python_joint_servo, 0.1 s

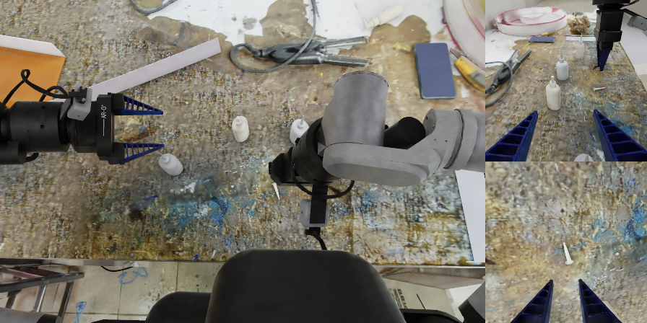R joints -117 -65 83 -118 62 -69 -15, 288 -42 86, -9 21 -97, -4 98 22, 32. L joints -82 102 -85 -91 2 -70 10, 369 206 186, 12 -95 -29, -99 -12 1, 67. Camera 150 4 725, 27 7 -96, 2 -100 -7
right.servo_j([-2.034, -1.130, 1.443, -2.060, 1.089, -1.213, -0.253])
right.gripper.move(0.032)
left.servo_j([-1.440, 1.778, -1.490, -1.591, 0.034, -1.223, 0.171])
left.gripper.move(0.067)

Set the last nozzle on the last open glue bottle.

right.servo_j([-2.068, -1.034, 1.466, -2.056, 1.151, -1.242, -0.252])
right.gripper.move(0.031)
left.servo_j([-1.489, 1.645, -1.469, -1.493, -0.013, -1.248, 0.118])
left.gripper.move(0.068)
